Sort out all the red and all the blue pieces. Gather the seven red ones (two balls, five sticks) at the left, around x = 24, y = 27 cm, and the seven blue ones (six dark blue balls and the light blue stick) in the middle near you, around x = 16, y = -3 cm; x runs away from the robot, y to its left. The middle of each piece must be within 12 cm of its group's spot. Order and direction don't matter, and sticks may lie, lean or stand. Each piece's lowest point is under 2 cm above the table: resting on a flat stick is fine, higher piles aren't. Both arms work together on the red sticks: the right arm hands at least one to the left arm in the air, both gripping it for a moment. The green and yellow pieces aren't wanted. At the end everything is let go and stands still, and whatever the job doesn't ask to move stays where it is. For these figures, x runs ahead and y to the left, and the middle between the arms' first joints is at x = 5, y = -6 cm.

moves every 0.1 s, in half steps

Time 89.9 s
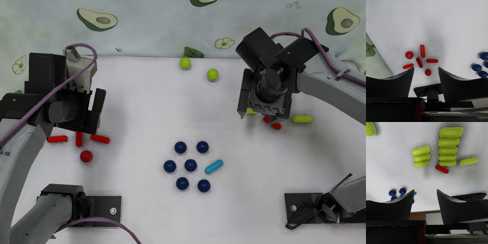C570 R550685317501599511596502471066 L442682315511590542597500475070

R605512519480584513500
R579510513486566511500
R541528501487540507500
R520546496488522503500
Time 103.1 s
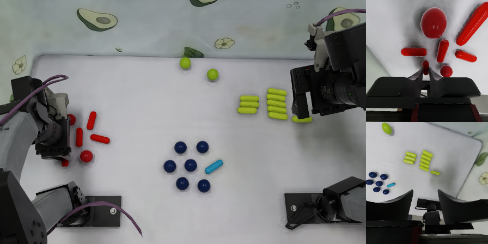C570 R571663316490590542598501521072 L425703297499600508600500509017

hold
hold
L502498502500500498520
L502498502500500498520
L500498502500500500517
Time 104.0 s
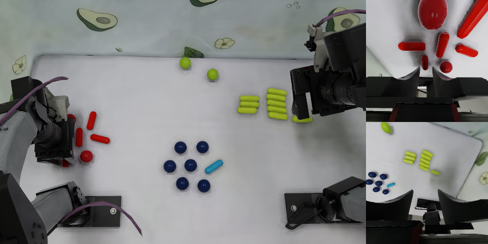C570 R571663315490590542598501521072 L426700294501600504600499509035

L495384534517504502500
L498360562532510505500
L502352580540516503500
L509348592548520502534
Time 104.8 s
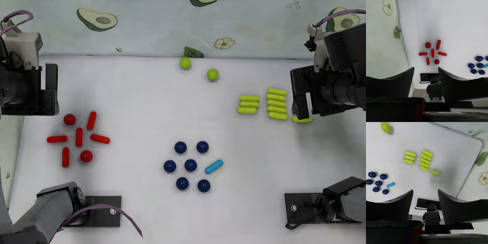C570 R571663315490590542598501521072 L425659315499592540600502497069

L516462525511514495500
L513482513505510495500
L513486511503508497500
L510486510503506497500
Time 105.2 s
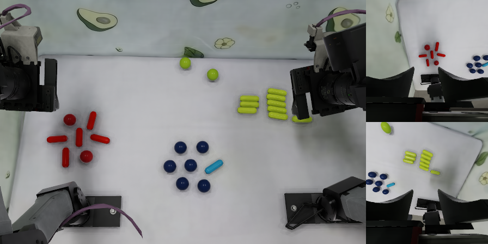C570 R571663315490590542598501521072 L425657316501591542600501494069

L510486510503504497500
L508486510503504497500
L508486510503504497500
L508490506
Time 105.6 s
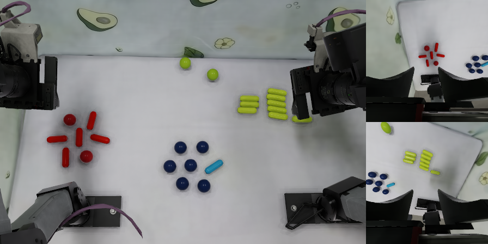C570 R571663315490590542598501521072 L426656317502590543600501493069

L507494503
L504498501
hold
hold
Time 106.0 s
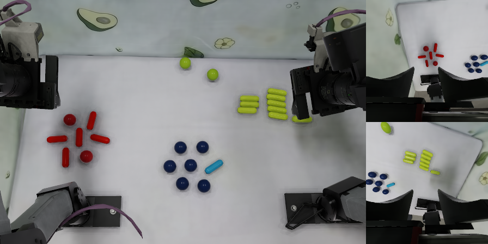C570 R571663315490590542598501521072 L426655317503590543600500492069

hold
hold
hold
hold
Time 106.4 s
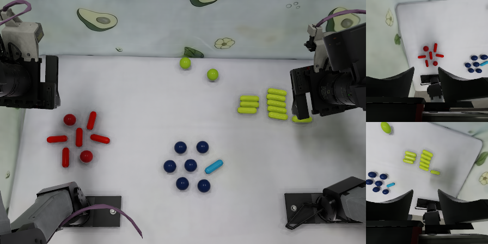C570 R571663315490590542598501521072 L426655317503590543600500492069

hold
hold
hold
hold
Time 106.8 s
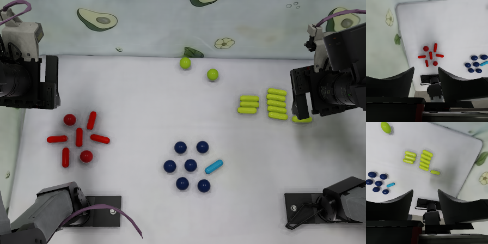C570 R571663315490590542598501521072 L426655317503590543600500492069

hold
hold
hold
hold
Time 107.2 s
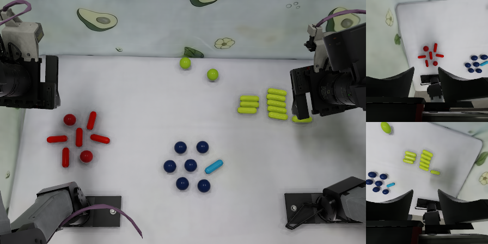C570 R571663315490590542598501521072 L426655317503590543600500492069

done
